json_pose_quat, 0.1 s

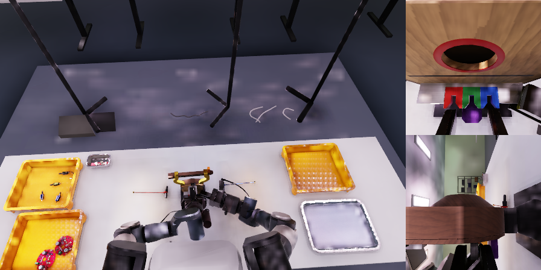R 369 -32 113, 41 91 0, 0 0 -100, 11. L 349 14 96, 70 3 -72, 3 -100 -2, 29. Camera -98 -22 1317, 57 -2 -82, -5 -100 -1
{"right": {"position": [0.369, -0.032, 0.113], "rotation": [0.692, -0.691, 0.148, -0.150], "gripper": 0.011}, "left": {"position": [0.349, 0.014, 0.096], "rotation": [0.013, -0.926, -0.010, -0.377], "gripper": 0.029}}

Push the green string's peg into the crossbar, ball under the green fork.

{"right": {"rotation": [0.692, -0.690, 0.148, -0.149]}, "left": {"position": [0.331, 0.013, 0.111], "rotation": [0.014, -0.927, -0.011, -0.375]}}
